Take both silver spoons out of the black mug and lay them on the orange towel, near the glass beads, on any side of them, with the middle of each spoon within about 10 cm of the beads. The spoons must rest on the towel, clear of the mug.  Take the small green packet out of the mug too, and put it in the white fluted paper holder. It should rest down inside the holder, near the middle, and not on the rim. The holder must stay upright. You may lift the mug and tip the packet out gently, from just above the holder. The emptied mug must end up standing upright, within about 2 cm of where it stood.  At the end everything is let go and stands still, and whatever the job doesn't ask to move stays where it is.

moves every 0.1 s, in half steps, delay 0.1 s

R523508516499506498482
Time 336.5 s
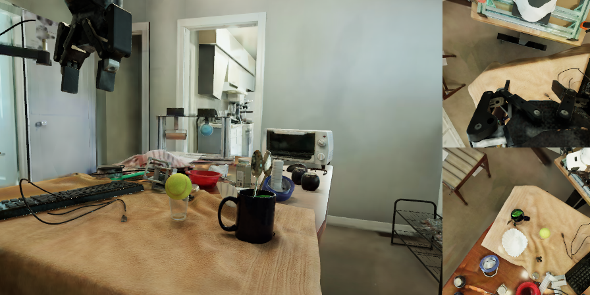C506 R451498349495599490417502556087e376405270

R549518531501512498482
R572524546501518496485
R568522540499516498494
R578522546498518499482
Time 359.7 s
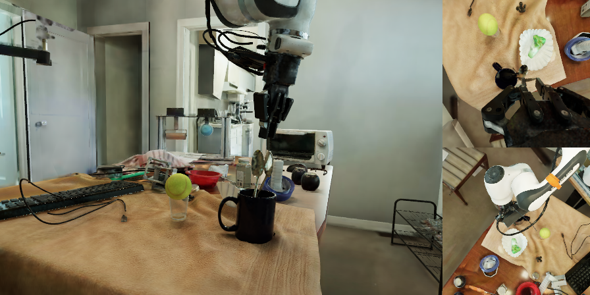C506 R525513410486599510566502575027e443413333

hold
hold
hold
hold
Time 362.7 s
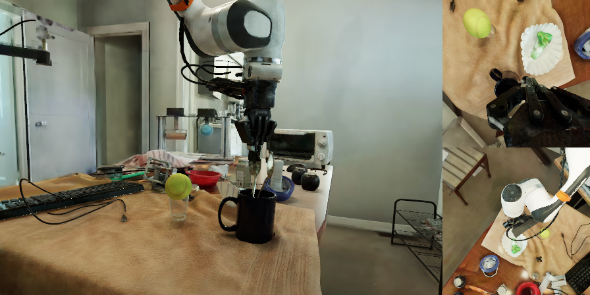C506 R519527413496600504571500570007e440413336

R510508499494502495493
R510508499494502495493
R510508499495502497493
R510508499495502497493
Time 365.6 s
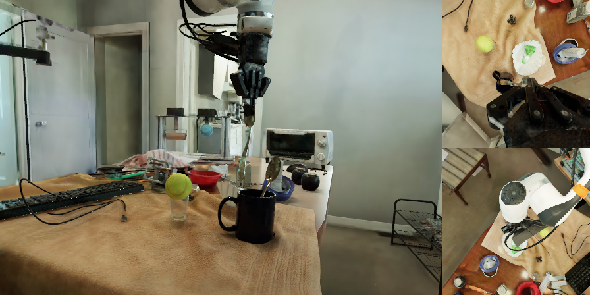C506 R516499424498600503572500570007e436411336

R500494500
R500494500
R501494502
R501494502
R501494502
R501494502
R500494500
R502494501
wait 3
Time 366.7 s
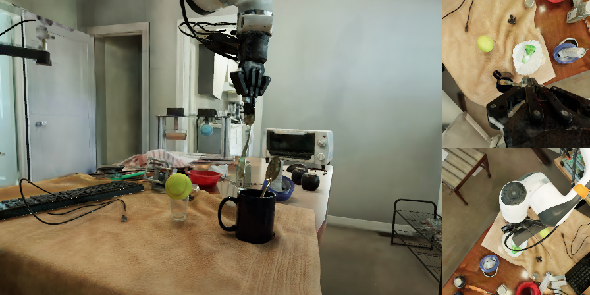C506 R516498424498600502572500570007e435411336

hold
hold
hold
hold
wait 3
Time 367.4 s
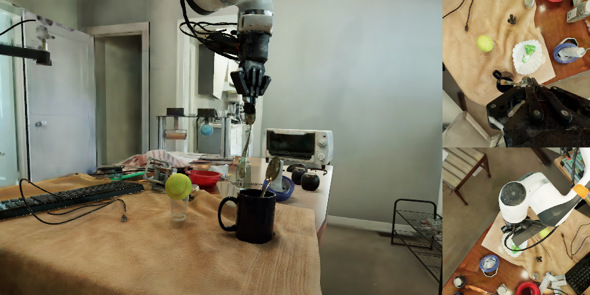C506 R516498424498600502572500570007e436412337

hold
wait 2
R479504508496486493493
R463510517494472487493
R446514529492458481493
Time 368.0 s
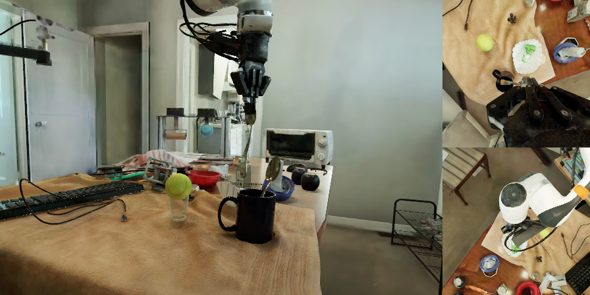C506 R516498425500600500570500571007e435412337

R434520532492450479493
R432520531494446479493
R430518525496444478493
R431514520496444480493
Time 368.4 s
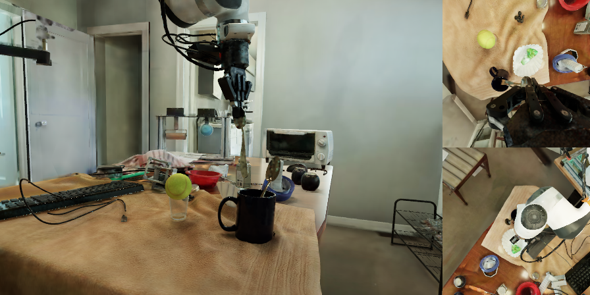C506 R508501431510599494554499584007e431411340

R432512516496444480493
R429512515494444481493
R429514515494444481493
R426516518494442481493
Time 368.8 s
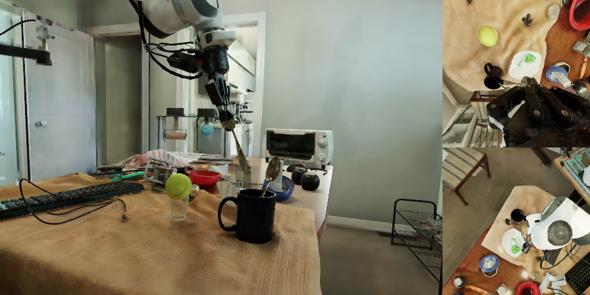C506 R500504436522597493533499595007e427410340

R425518520494442481493
R425520520494442481493
R425520520494440481493
R423522521492440481493
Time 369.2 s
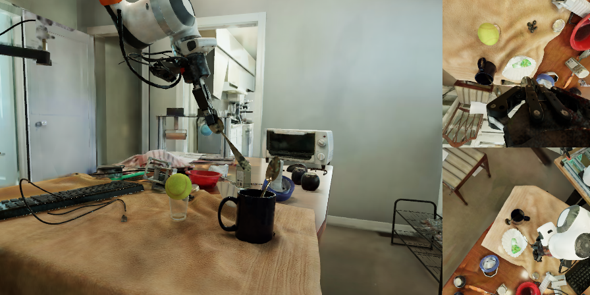C506 R491507442535594495509502600007e422408340

R423522521492440481493
R422528519492442481493
R422534519492442481493
R419542516491442484493
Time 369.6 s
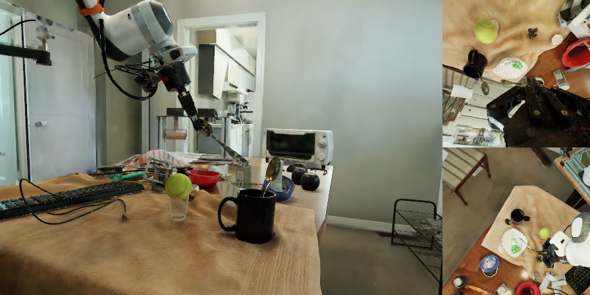C506 R482511447546589500484508598007e419408341

R416550512491442484493
R415560510489444484493
R417570510489446484493
R431562506493456490493
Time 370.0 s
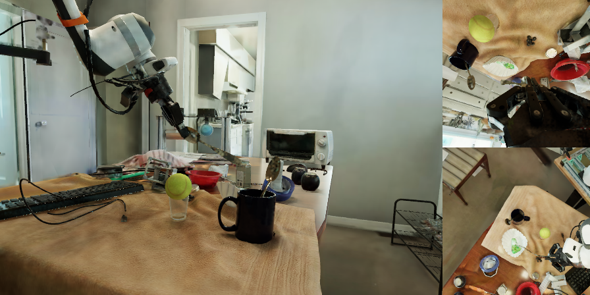C506 R472517450555583508461517591007e416408342

R433568505495460491493
R432572503495460491493
R436570502496464493493
R431578500494464493493
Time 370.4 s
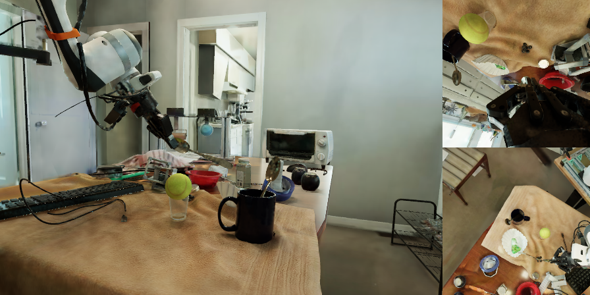C506 R465526453560579515447525581007e414410345

R429580500494462493493
R431578500494464493493
R430584498494464493493
R428586496494464493493
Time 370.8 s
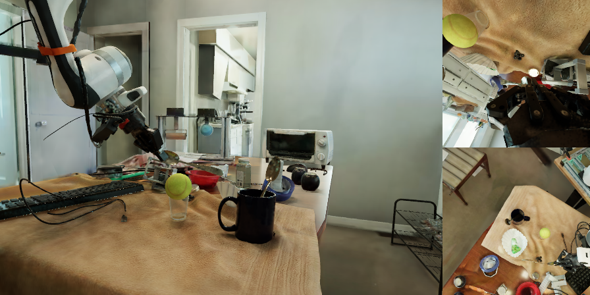C506 R457536454562575522437532570007e412413350

R434578496494468495493
R449580488494476500493
R462574484495484504493
R472568483498488507493
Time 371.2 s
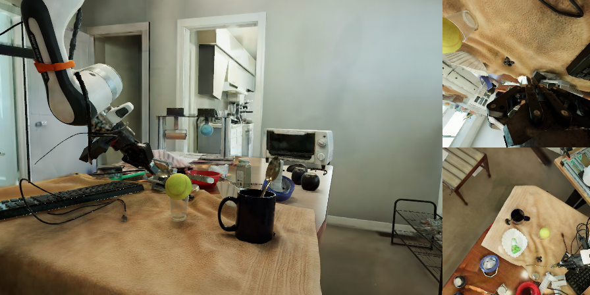C506 R451547455564572528431538561007e410417355

R477554486498492509493
R479546485500492508493
R479538485500494508493
R478534483500494508493
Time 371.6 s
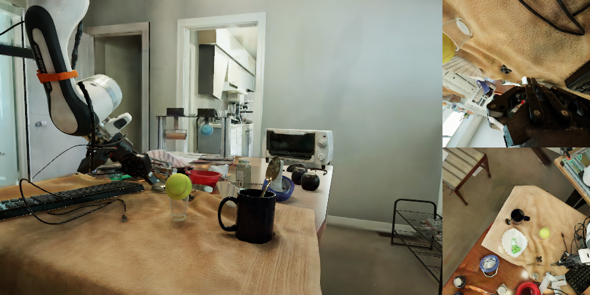C506 R450553453564571529430539559007e410420357

R475536480498494509493
R475538478497494511493
R474542474497496511493
R473544472497496511493
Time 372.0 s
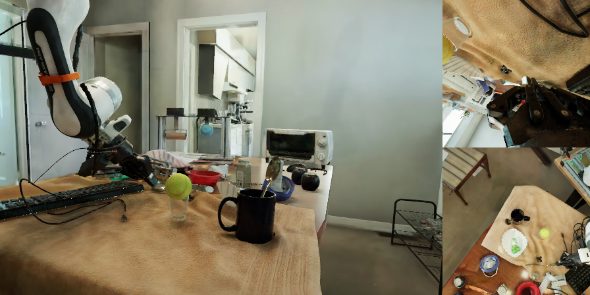C506 R451554453565570530430539559007e410421358

R473544471497496511493
R473544471496496514493
R472544469496498514493
R473542471496498514493
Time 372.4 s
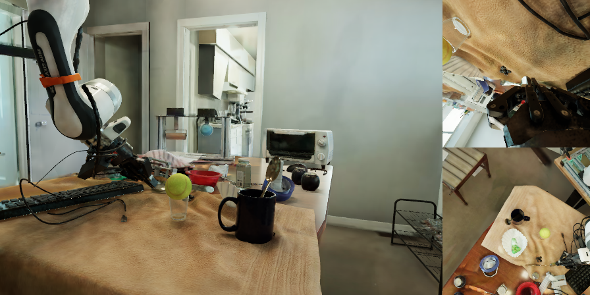C506 R451555453565569531430540559007e410421358

R473540471496498514529
R473540471494498514529
R473540471494498514528
R474530474495498512519
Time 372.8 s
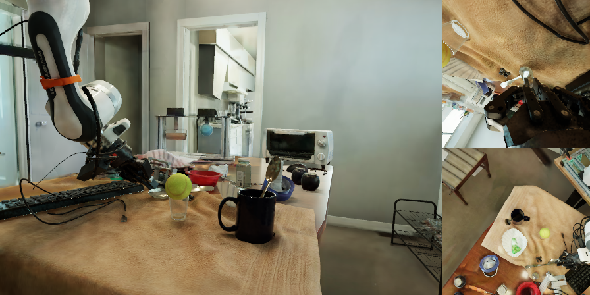C506 R451557452565570531430539559021e410422359

R475522478497498511510
R475518480497496511500
R475516480497496511500
R475516480497496511500
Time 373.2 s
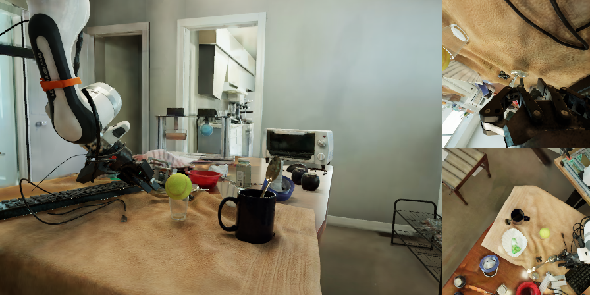C506 R451558452564570530430539559036e410422359

R475516480497496511500
R475516480497496511500
R475516480497496511500
R475516480497496511500
R480514481497498509500
R487508483498498507500
R492502488
